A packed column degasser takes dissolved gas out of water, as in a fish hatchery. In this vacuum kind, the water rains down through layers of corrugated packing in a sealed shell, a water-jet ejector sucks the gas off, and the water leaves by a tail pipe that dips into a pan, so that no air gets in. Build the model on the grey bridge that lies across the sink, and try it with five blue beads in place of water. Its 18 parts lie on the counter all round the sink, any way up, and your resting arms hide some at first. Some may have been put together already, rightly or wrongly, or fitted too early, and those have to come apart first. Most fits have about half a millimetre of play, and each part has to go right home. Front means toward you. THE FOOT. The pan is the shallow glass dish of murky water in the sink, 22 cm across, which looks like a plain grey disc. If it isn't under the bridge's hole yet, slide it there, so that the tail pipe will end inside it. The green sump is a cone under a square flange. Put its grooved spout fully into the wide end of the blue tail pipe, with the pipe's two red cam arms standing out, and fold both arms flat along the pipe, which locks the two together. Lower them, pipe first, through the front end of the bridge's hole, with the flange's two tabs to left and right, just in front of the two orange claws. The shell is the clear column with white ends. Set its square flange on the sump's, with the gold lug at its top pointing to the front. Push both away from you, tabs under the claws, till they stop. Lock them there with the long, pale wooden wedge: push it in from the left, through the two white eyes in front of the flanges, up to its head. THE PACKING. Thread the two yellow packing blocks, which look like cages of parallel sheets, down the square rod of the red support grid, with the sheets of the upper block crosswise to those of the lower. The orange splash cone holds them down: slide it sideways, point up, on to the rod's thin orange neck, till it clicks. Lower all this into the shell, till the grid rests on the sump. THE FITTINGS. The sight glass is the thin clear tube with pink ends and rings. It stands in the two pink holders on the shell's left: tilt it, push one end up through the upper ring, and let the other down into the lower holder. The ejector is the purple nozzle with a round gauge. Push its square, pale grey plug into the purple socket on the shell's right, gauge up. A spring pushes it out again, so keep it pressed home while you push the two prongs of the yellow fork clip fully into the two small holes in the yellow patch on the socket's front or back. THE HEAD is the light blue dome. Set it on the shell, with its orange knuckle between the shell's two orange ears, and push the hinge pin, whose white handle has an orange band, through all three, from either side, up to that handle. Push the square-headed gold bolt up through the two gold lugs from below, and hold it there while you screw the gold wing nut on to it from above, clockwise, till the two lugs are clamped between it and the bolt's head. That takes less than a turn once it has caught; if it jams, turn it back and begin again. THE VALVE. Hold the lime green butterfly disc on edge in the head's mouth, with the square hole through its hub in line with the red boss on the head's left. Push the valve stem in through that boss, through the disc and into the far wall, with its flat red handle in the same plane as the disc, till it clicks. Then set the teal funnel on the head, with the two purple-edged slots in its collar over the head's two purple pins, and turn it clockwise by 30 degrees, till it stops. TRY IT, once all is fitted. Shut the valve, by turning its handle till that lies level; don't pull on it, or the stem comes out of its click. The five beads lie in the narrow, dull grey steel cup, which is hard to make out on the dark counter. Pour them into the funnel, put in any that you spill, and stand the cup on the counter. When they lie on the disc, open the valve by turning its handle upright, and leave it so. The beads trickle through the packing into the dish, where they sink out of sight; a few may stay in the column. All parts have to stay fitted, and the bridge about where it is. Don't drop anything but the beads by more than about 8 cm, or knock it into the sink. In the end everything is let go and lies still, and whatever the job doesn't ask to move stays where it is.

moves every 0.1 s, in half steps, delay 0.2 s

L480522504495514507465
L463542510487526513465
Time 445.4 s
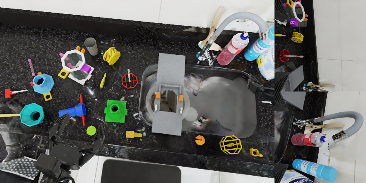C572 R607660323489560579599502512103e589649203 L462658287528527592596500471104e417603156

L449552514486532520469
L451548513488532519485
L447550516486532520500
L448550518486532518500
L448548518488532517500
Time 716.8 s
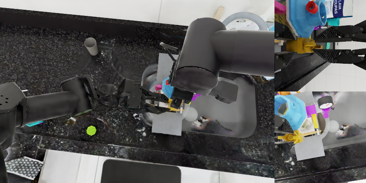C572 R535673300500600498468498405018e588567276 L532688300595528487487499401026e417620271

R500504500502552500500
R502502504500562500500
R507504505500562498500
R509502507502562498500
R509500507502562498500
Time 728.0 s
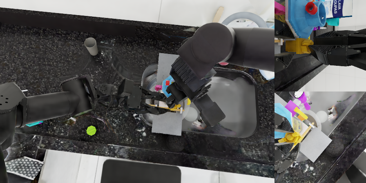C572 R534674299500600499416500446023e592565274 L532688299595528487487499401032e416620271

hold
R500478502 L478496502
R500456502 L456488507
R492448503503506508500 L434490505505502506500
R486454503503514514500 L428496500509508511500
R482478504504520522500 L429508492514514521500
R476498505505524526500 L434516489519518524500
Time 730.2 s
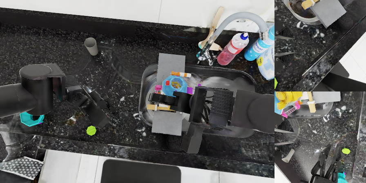C572 R514668302441573535424436505023e625587249 L477700287539590480428516432032e392595261

R477518488501526528500e501562474 L441518474517520524500
R476518486499524526500e495564476 L441518476517520524500
R476516486499522524500 L445514478514518523500
R483510490500514516500 L464510484510512515500
R483510488500510514500 L470508485509510511500
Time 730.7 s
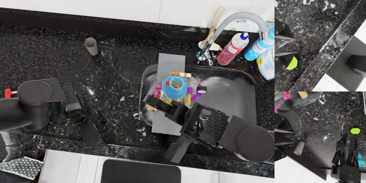C572 R508670302435556551444419517023e625600243 L462704283515598491414508449032e388593256

R485506496501512514500 L468510487509510513500
R487508493499510512500 L470510483505508512500
R487508493499508510500 L478508484503506510500
R490506497499508508500 L479508488505504508500
R494504497500504504500 L487506489503504506500
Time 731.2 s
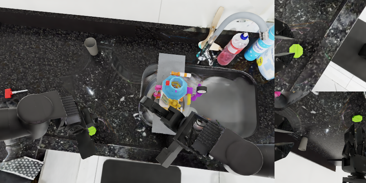C572 R505671301435548559456413522023e623607242 L455706281504600499409503458032e386593253

R492504499501508508500 L491504489
R488504499501512514500 L497502494
R483510494500514516500 L497504494
R485510496499512512500 L498504496
R489506495499506506500 L498504496
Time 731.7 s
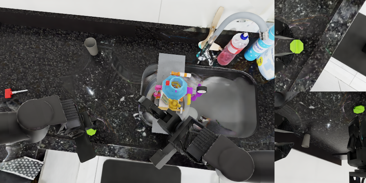C572 R503672302436541565466409524023e620613241 L453706280501600501409501459032e386593253

R496502496
hold
hold
hold
L500500498500500500521
L500500498500500500521
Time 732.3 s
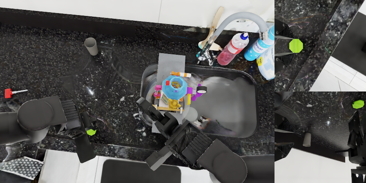C572 R502673301437539567470408525023e618617240 L452707280500600500409500459032e386593253

L500500500500500500516
L500498500500500500506
hold
hold
hold
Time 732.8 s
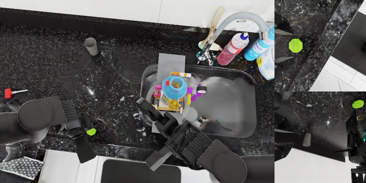C572 R501673301437539567470408525023e618617240 L452707279500600500409500460051e386594253

hold
L500516502
L500532502
L500528498
L500524496
L500524500
L500524498
L502516498
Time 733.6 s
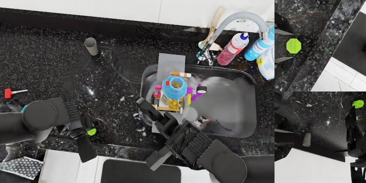C572 R501673301437539567470408525023e618617240 L452711280501600500409501459051e387595254

L502514498
L502516498
L500518498
L500518498
L500516498
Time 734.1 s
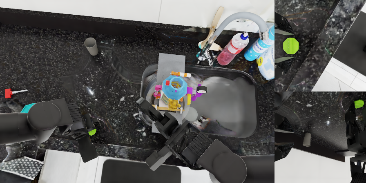C572 R501673301437539567470408525023e618617240 L452716280500600500409501459051e389597256

L502510498
L502504498
hold
hold
L500502500500500500472
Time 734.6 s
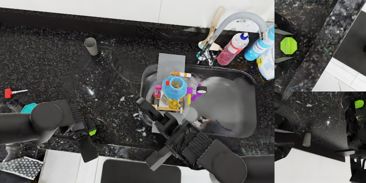C572 R501673301437539567470408525023e618617240 L452718280500600500409500459051e390598257

L500502500500500500472
L500502500500500500478
L500502500500500500486
L500500500500500500486
L500500500500500500486
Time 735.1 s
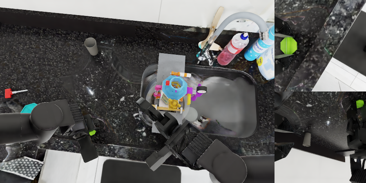C572 R501673301437539567470408525023e618617240 L452718280500600500409500459038e390598257

L500502500
L500502500
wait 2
L502472502498500498490
L504442504
L532426539495490492490
L559430564489482487490
L574432587488482485490
L576434588488482485490
L578434588488482485490
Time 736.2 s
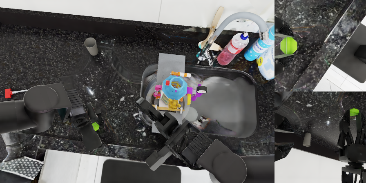C572 R501673301437539567470408525023e618617240 L458707283505600493412501453038e389594258

L577434584486482485490e539510544
L577436584486482485490e543514542
L579440576484480484490
L577442564486482485490
L577440560489484487490
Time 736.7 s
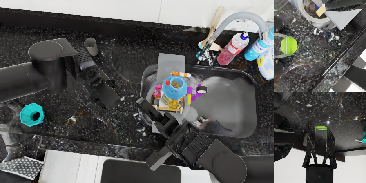C572 R501673301437539567470408525023e618617240 L476691303520596481421504438038e398595269

L554456530493490493490
L529476507
L515488490
L515488492
L515486492
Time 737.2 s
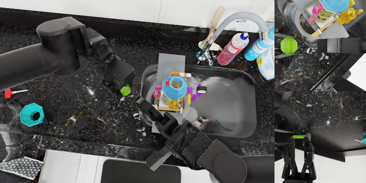C572 R501673301437539567470408525023e618617240 L490680312529592475429504429038e406595277

L515486492
L513488495
L510490497
L508492499
L504494502
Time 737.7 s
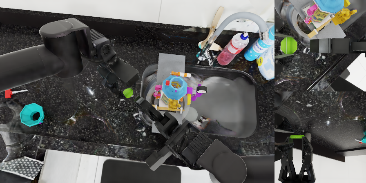C572 R501673301437539567470408525023e618617240 L493679309529592475429503429038e407595277

L504494504
L504494504
L504494504
L502496502
hold
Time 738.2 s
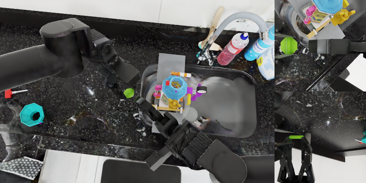C572 R501673301437539567470408525023e618617240 L493678309530592475429504429038e407595277

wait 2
R491508511500498500494
R482512522500498500494
R486508520500498500495
R486504518
R486506518
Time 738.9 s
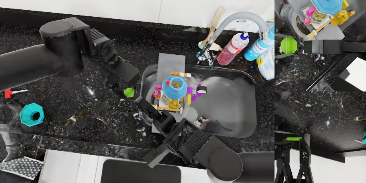C572 R500674303437539567470408526018e616618242 L493678309530592475429504429038e407594277

R484504516
R491502509
R493502507
R491504509
R489504511
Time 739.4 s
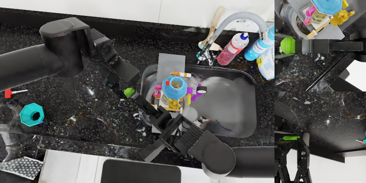C572 R497676306436539567470408525017e613619244 L493678309530592475429504429038e407594277

R489504511
R491504509
R494502505
hold
hold
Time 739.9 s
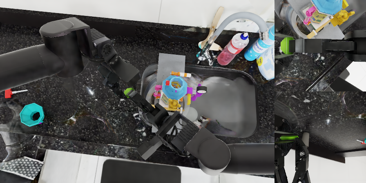C572 R495677309436539567470408525017e611620246 L494678309530592475429504429038e407594277

hold
R500500500500500500483
R500498500500500500483
R500498500500500500489
hold
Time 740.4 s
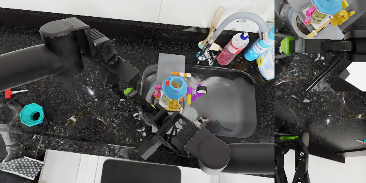C572 R495677309436539567470408525007e611620246 L494678309530592475429504429038e407594277

hold
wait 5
L500500500500500498532
L500500500500500498532
L498502500500500500526
L496504500500500500510
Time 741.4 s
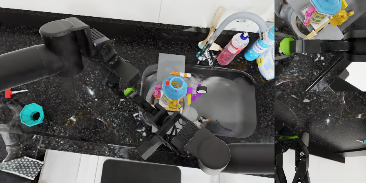C572 R495677309436539566470408525004e611620246 L494678309530592475429505430051e407594277

L496502500
hold
hold
hold
L492480505
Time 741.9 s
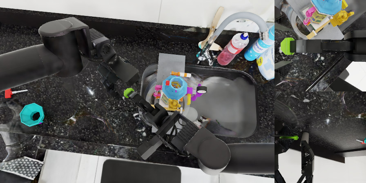C572 R495677309436539566470408525004e611620246 L493678309531592475429505430068e406594277

L485458512
L462462518502494504500
L441480516503488508500
L445492510503488508500
R508494501492506499497 L443504508503490508500
R516486502485512496497 L436514505503488508500
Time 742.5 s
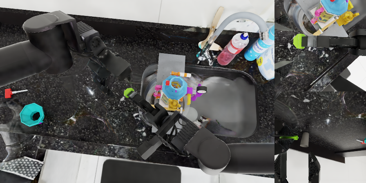C572 R495677309436539566470408525004e611620246 L486673312529593477432503427068e402591274

R519476504483514496497 L426520504501484510500
R510480501488508497497 L452512501501490508500
R510482503488508497497 L452514501501492508500e482508478
R517482504483512496497 L442516502501488508500e477508472
R517474504483514496497 L428522504501484510500
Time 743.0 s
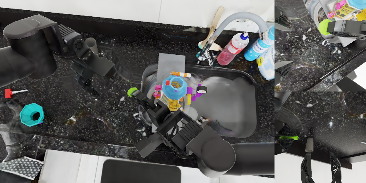C572 R498675309444550566469413539004e612618247 L471675314524595482440500420068e395590268

R506478501490508499497 L454514501501490506500
R506480501490506499497 L454514501501490506500
R516482502483512496497 L440518502503488508500
R517474504481514494497 L426522502503486510500
R502478502490508497497 L454514499501490506500
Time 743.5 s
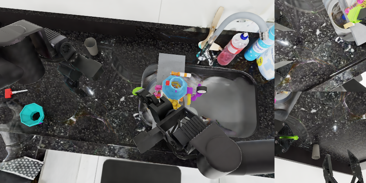C572 R503672309453561564470421553004e611617249 L457679315519597486448498415068e391590262

R504478504490508499497 L454514501501490508500
R514482500483510496497 L440518504501488510500
R515472504483512496497 L426522502501484510500
R505478506490508499497 L450514501501490506500
R506480503490508499497 L450514501501490506500
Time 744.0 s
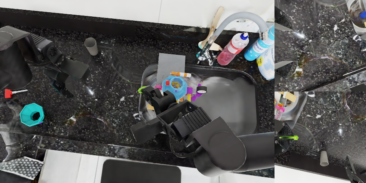C572 R507669309461571559472430566004e609614253 L444683316514598489456496410068e388589257

R516484500483512496497 L440518504501488510500
R515474504483512496497 L424522502501484512500
R505480506490508497497 L454514501501490506500e492508483
R509482507490508497497e485498512 L452514501501490506500e492508483
R516486502483512496497e485496514 L442520500503488508500
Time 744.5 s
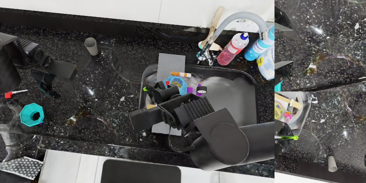C572 R512664310470580552477441578004e605611258 L428687317507599492467494406068e385589253

R519484506481514496497 L426524500501484510500
R508486503490508497497 L450514501501490508500
R511484509492508497497 L452514501501490508500
R518488502483512496497 L442518502503488508500
R521482510481514496497 L424522504501484510500
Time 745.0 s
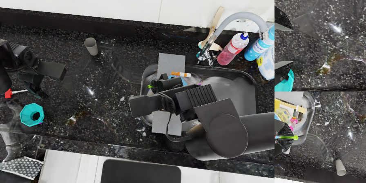C572 R516662311477587545482451586004e603608262 L415691318501600494476494403068e384590250

R511484509490508497497 L450514499501490508500
R513486509490508497497 L452514501501490508500
R521492504483512496497 L442518502501488508500
R525488511483514494497 L426522504501484510500
R513490509490508497497 L454516501501490506500
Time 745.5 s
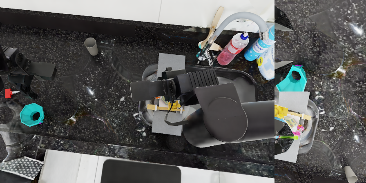C572 R521660311485594532489466593004e600603266 L400695319495600495487495401068e383590249

R515490508490510497497e492496505 L456516503501490506500
R523496506483512496497e491494507 L444518504503488508500
R527500509481514494497 L432522503503486510500
R517496508490508497497 L458516501501492508500
R517494508490508497497 L458516502501492508500
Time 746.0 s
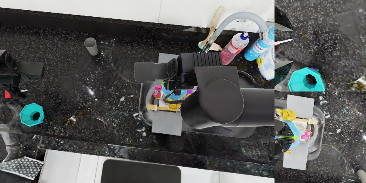C572 R526659313492597522497478597004e599600268 L387698320489599497497496400068e384591249

R525498505481512496497 L446520506501488508500
R528494513483514494497 L434522503501486510500
R517494510489508495497 L460516502501492506500e506520503
R509504505494504497497 L470514501500494504500e506520503
R506510501494504499497 L470516499500492502500
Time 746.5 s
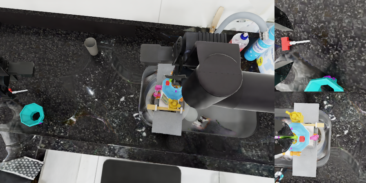C572 R533658315497600509507491599004e597595270 L371702321481598497508498400068e385593250

R506512497492502499497 L470516499500492504500
R504512498494502499497e498488504 L478510504500494504500
R502510498e498488504 L486508503
R502502504498502500497 L488506503500498502500
R502504500 L488506503500496502500
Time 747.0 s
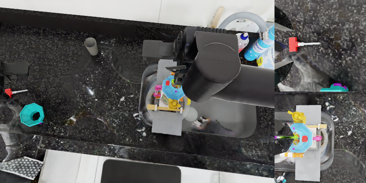C572 R536660316500600503510497599004e597593271 L363705322477597496514499401068e386596252

R502506498496502500497 L490506503
R502506496 L490506501500498502500
R502508498496500498497 L492508501
R500506496 L496506500500498500500
R498504496 L500504502
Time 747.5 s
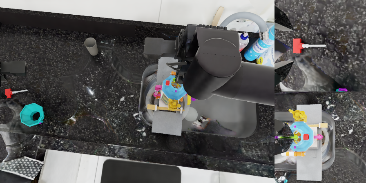C572 R537661316500600502512498599004e597593271 L359706322475597496517500401068e387597253

R496500496 L506502501
R496500496 L506502501
R496500496 L506502501
R496500496 L506502501
L504502502
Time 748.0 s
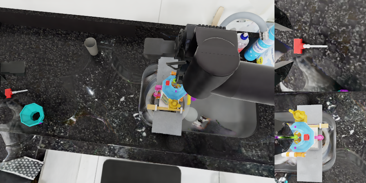C572 R537661316501600501512499599004e596593271 L358706322475597496517500402068e387598253

hold
hold
hold
L502516500500500500486
L502530498500500500486
L502526496500500500489
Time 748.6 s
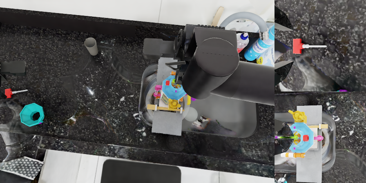C572 R536661316500600500512499599004e596593272 L358707322475597496517500402068e387598253

L498522496
L494522499
L496522496
L498514496
L498512496
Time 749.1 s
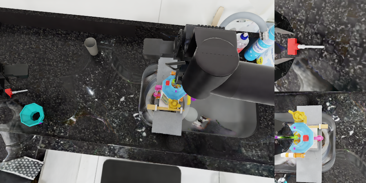C572 R536661316500600500512500599004e596593272 L358713322476597496518501402055e390601255

L496514498
L496516498
L496516498
L498512498
L498506498
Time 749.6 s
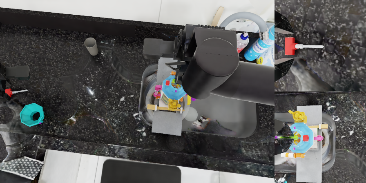C572 R536661316500600500512500599004e596593272 L357716322476597496518501402055e391603256

hold
hold
hold
hold
L500502498500500500471
L500502498500500500471
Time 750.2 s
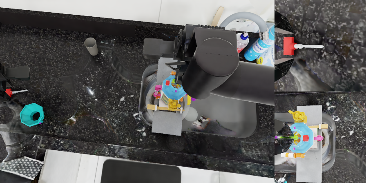C572 R536661316500600500512500599004e596593272 L357717322475597496518500402055e392604257

L500500500498500500477
L500500500500500500486
L500500500500500500486
L500500500500500500486
hold
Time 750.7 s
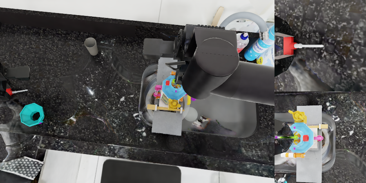C572 R536661316500600500512500599004e596593272 L357717322476597496518500402041e392604257

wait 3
L504472500
L506446499
L529448505
L553466506
L573482506
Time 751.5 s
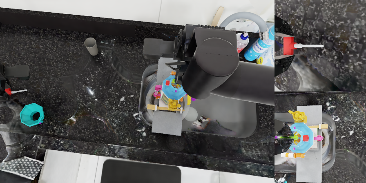C572 R536661316500600500512500599004e596593272 L359712321475597494518499402041e389601255

L571484504
L571484504
L575486504
L573486506
L577488506
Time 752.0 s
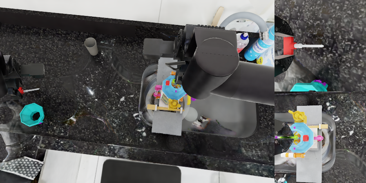C572 R536661316500600500512500599004e596593272 L376708320475597495518499402041e388598253

L579488508
L579490504
L579490502e513522509
L581492501e515526510
L582500493
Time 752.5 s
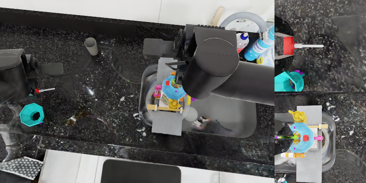C572 R536661316500600500512500599004e596593272 L394706320475597495519500402041e389600255

L580500491
L578498494
L580500491
L580498491
L579498489
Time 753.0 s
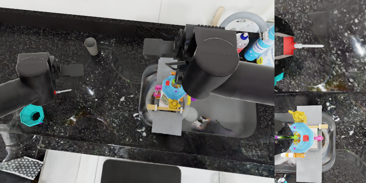C572 R536661316500600500512500599004e596593272 L412706318475597495519500402041e394605259

L579500487
L579504485
L577504486
L577504484
L577504484500502502490
